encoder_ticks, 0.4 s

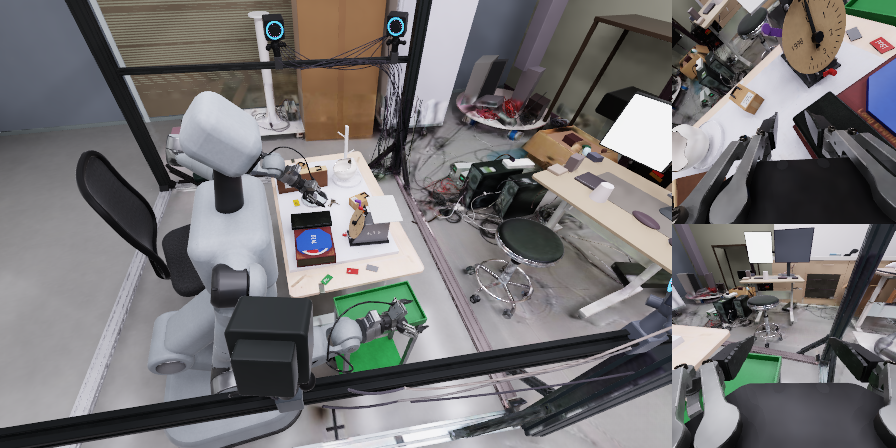R joints -78 78 32 113 11 -21 -6, 540 -209 103, 95 14 -28, 15 -99 0, 100. L joints 141 -38 -87 -128 -34 20 23, 334 408 128, 69 -16 -71, -51 -80 -31, 37. Camera 126 -650 1070, 17 68 -71, 97 -23 1
1160,2934,2409,3339,2171,1810,1982,100,3656,1611,1054,593,1656,2272,2307,37

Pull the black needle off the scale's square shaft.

1160,2934,2409,3339,2171,1810,1982,100,3464,1619,1463,551,1717,2125,1959,35
